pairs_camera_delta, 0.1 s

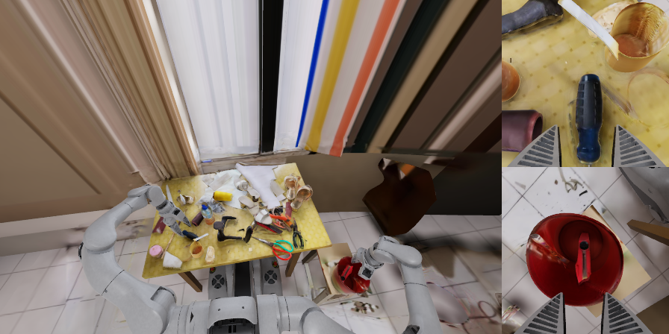R 563 510 1001, 13 58 81, -81 -41 43, 42. L -384 371 1123, 29 75 60, -41 66 -63, 58. Camera 1121, -3 -69 -72

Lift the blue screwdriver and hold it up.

R: position x=+0 y=+0 z=+0 rotation rx=+0.0 ry=-0.1 rz=+0.0 grip=+1 | L: position x=+3 y=+12 z=+7 rotation rx=+0.0 ry=+0.6 rz=+0.6 grip=+2
